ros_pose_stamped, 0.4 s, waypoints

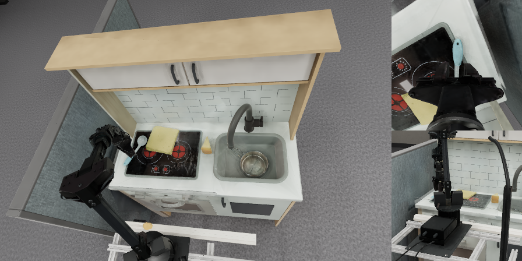R 307 187 109, -1 3 -100, 44 90 2, 29. Camera 8 -250 828, 47 23 -85, 14 -97 -19
pose: {position: {x: 0.3074, y: 0.1865, z: 0.1095}, orientation: {x: -0.224, y: -0.974, z: -0.013, w: 0.006}}
gripper: {position: 0.0288}

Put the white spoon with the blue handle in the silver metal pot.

pose: {position: {x: 0.3048, y: 0.1897, z: 0.0814}, orientation: {x: -0.217, y: -0.976, z: -0.004, w: 0.004}}
gripper: {position: 0.0299}
